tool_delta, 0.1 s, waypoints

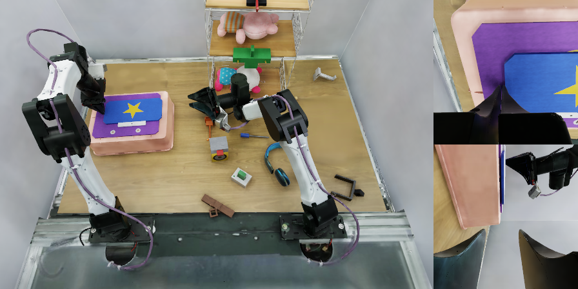R -110 765 613, -96 1 -27, -1 -100 0, 44. L -439 753 575, -4 97 26, 100 3 6, 0. Camera 861, -2 87 49, 100 2 0

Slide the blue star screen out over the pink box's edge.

R500500500500499500499 L504533501497502501500
